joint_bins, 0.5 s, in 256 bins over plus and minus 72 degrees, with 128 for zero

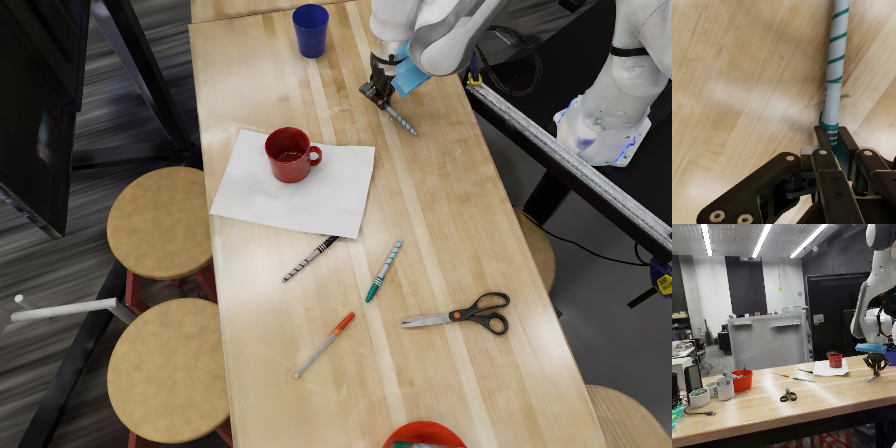R joints -30 8 -20 -147 6 156 37, 286 -350 14, 0 -1 -100, 100 -4 0, 12. Camera 863 129 896, -30 -33 -89, -74 67 0

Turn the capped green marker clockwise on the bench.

137 124 117 122 126 127 203 1
